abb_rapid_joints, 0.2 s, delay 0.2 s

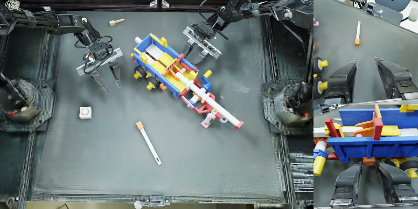R joints -50 25 25 69 75 -140, 140 -95 70, -67 61 -42, 67 74 1, 24. L joints 41 6 40 -62 75 129, 32 150 107, -76 -44 -48, -54 83 10, 33. Camera -362 5 993, 35 0 -93, 1 -100 0
T_ROB_R: MoveAbsJ [-50.3,25.2,25.1,68.7,75.2,-140.0], vmax, fine, tool0;
T_ROB_R: g_MoveTo 23.6;
T_ROB_L: MoveAbsJ [41.4,5.8,40.2,-62.4,75.5,129.2], vmax, fine, tool0;
T_ROB_L: g_MoveTo 33.1;

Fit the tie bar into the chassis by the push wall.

T_ROB_R: g_MoveTo 0.0;
T_ROB_L: MoveAbsJ [28.6,11.1,39.4,-69.2,63.9,132.2], vmax, fine, tool0;
T_ROB_L: g_MoveTo 33.9;
